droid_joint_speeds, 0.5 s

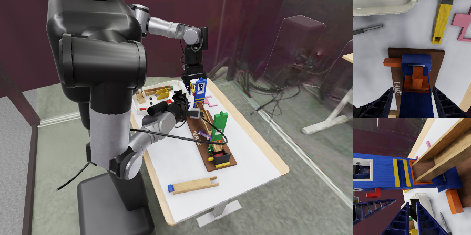R joints 6 -10 43 -96 31 11 18, 329 71 124, 78 51 -37, -19 -38 -91, 12. L joints -50 44 -46 -80 77 75 -32, 388 128 138, -5 -29 -96, 100 -7 -3, 57. Camera -19 -605 821, 26 64 -72, 92 -38 0

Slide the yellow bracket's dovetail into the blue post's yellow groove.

[0.00, 0.00, 0.00, 0.00, 0.00, 0.00, 0.00, 0.89, 0.31, 0.26, 0.05, -0.46, -0.14, -0.03, -0.81, 0.44]
